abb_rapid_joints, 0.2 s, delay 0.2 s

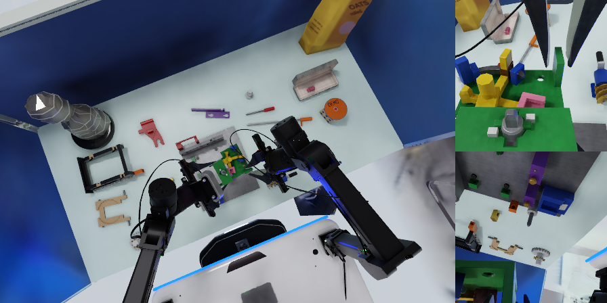R joints 14 94 89 -68 -36 97, 320 -117 210, 9 63 -77, -97 -13 -21, 19. L joints -30 95 72 -11 40 38, 342 -29 212, 21 -88 -44, -97 -12 -21, 68. Camera 284 -35 968, 14 -6 -99, -37 -93 0
T_ROB_R: MoveAbsJ [14.2,94.5,89.4,-67.6,-36.5,97.4], vmax, fine, tool0;
T_ROB_R: g_MoveTo 18.7;
T_ROB_L: MoveAbsJ [-29.8,95.1,72.1,-11.2,39.8,38.0], vmax, fine, tool0;
T_ROB_L: g_MoveTo 68.0;

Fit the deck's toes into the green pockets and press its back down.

T_ROB_R: MoveAbsJ [15.1,94.5,87.9,-65.2,-35.8,98.9], vmax, fine, tool0;
T_ROB_R: g_MoveTo 16.7;
T_ROB_L: g_MoveTo 26.6;
